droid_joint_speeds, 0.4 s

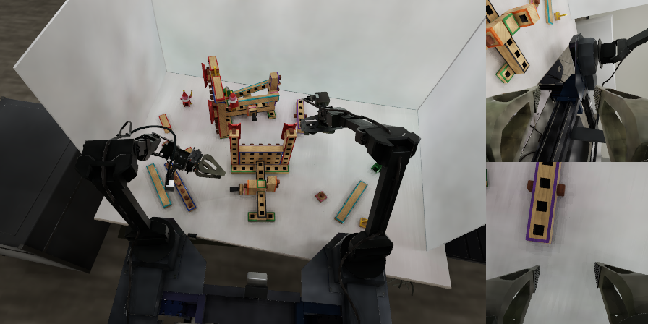R joints 8 27 13 -2 27 2, 494 -208 76, 38 4 -92, 13 -99 1, 61. L joints 7 3 50 -61 87 -113, 203 126 218, -23 -91 -34, -27 -27 92, 55. Camera -197 31 996, 50 3 -87, 7 -100 1

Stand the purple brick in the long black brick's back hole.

[0.07, 0.03, -0.07, -0.18, -0.01, 0.31, 0.09, 0.04, -0.06, 0.01, 0.06, 0.00, 0.09, 0.18]
